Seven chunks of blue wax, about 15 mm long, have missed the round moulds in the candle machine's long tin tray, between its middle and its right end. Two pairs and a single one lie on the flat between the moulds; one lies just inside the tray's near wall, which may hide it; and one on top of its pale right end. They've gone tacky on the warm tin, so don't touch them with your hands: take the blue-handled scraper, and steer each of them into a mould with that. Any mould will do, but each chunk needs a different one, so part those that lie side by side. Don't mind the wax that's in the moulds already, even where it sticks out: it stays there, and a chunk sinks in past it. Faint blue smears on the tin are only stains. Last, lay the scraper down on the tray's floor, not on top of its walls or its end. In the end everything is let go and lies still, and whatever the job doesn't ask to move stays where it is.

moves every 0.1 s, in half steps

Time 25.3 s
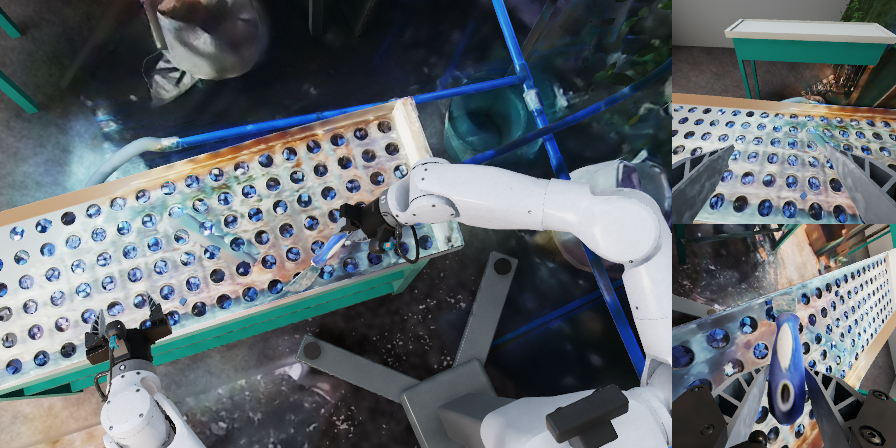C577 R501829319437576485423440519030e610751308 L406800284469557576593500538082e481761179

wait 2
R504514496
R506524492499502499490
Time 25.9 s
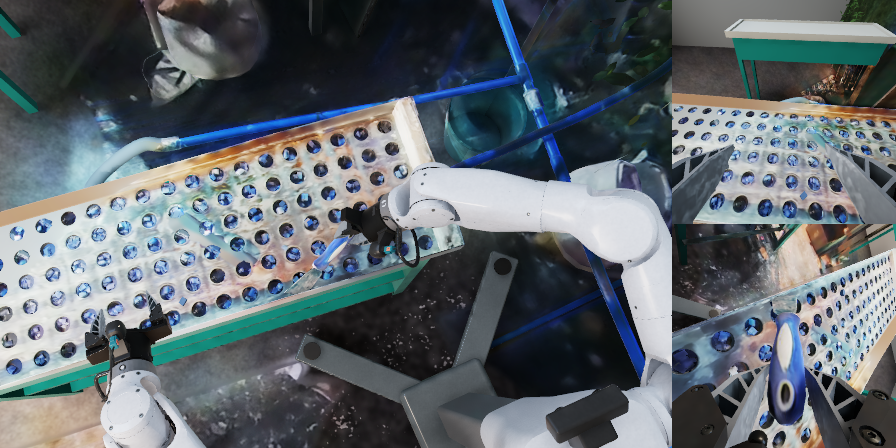C577 R502833318437576485422440519030e610753308 L406800284469557576593500538082e481761179

R499516507
R496508516
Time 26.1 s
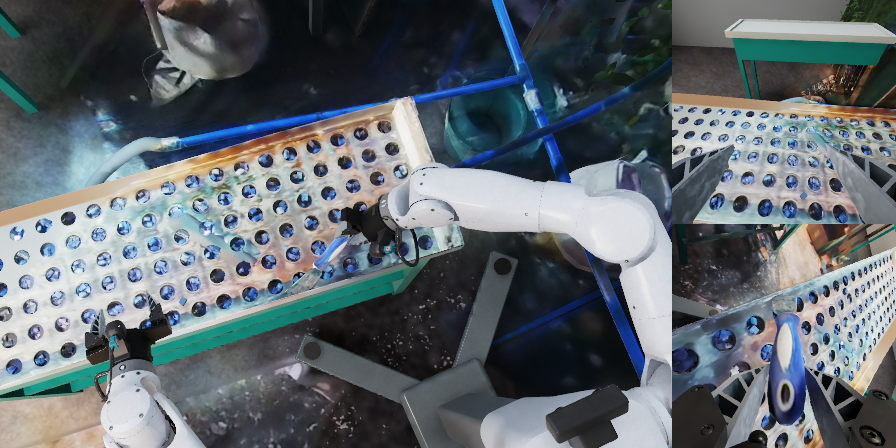C577 R502835319437576485422440520030e610754308 L406800284469557576593500538082e481761179

R493502527
R491502531
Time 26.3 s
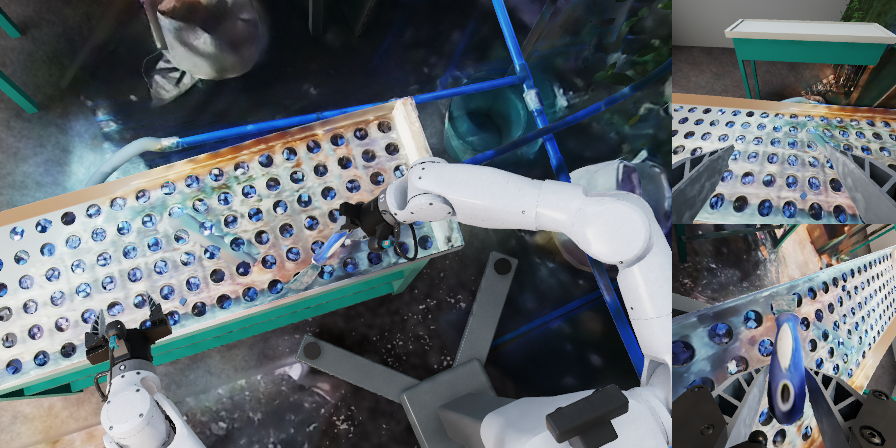C577 R501835321437576485422440519030e609755308 L406800284469557576593500538082e481761179

R493488518
R494474503497504500490
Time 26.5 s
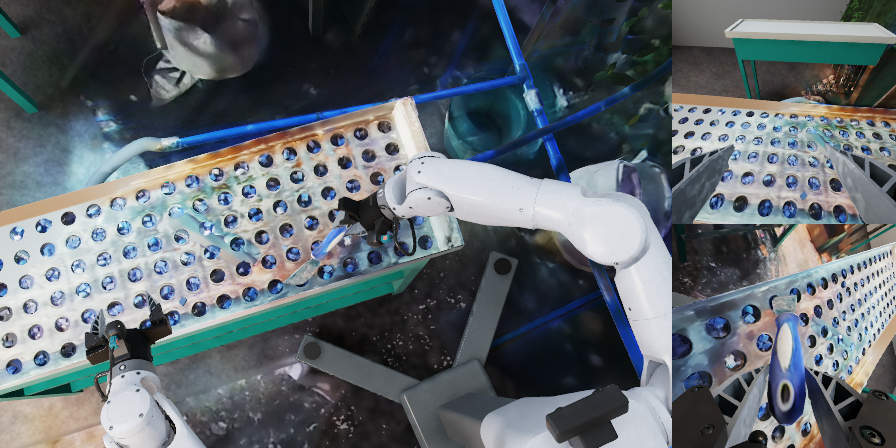C577 R501835323438577485422441520030e608756308 L406800284469557576593500538082e481761179

R489480497484512498490
R486494500475522497490
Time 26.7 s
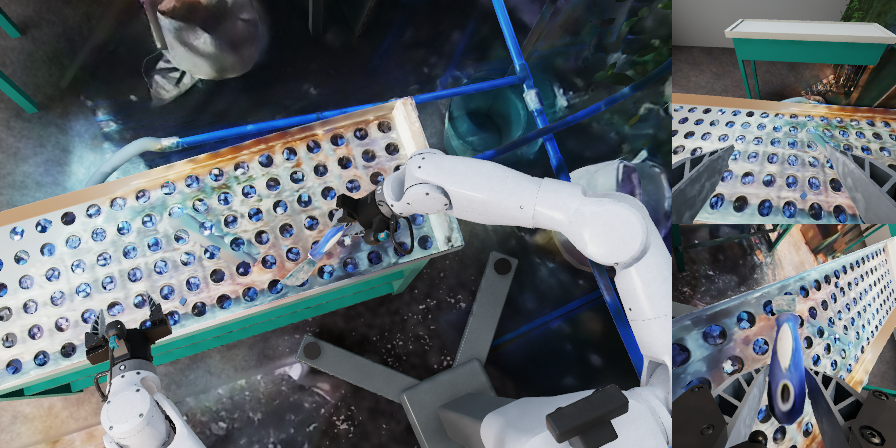C577 R500832323437576483423443529030e607756308 L406800284469557576593500538082e481761179

R484508498470526495490
R483508491470524495490
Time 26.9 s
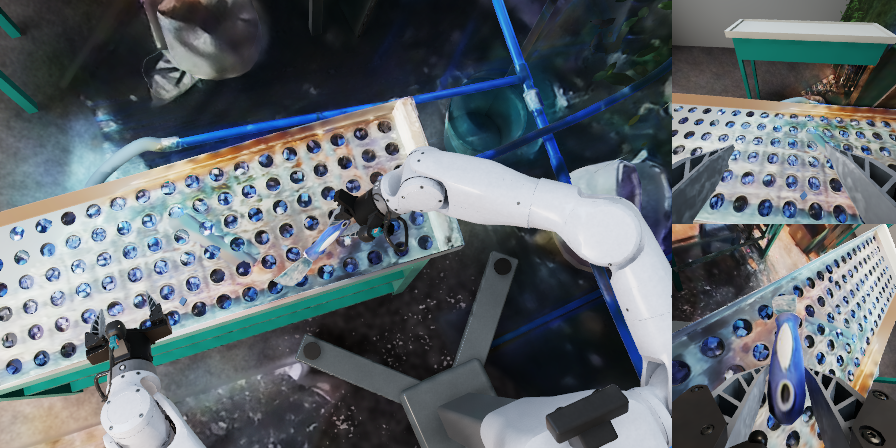C577 R498833323437575481425449542030e606759308 L406800284469557576593500538082e481761179

R483508491470524495490
R483510488470524495490
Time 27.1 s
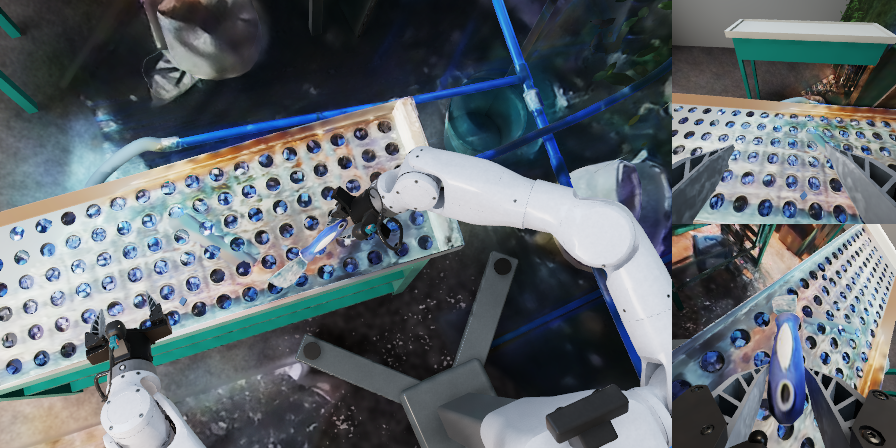C577 R497833322437575479428454551030e605761307 L406800284469557576593500538082e481761179

R485510487469524494490
R485510484469524494490
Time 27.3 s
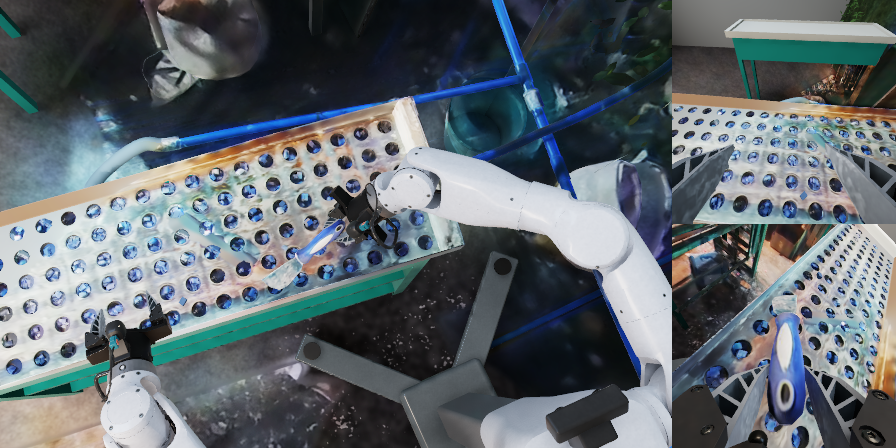C577 R495834321436573476433464565030e604764307 L406800284469557576593500538082e481761179

R483510483470524495490
R485510479470524495490
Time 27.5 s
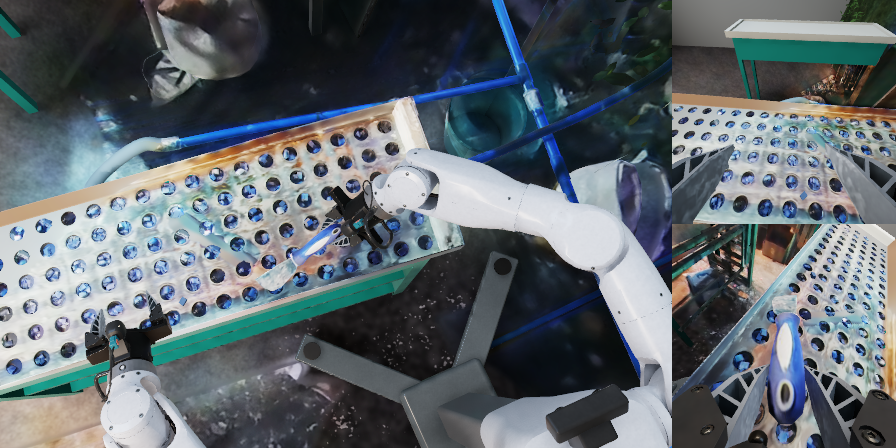C577 R494835319436572474438470572030e603766306 L406800284469557576593500538082e481761179

R485510479470524495490
R482508479470524495490
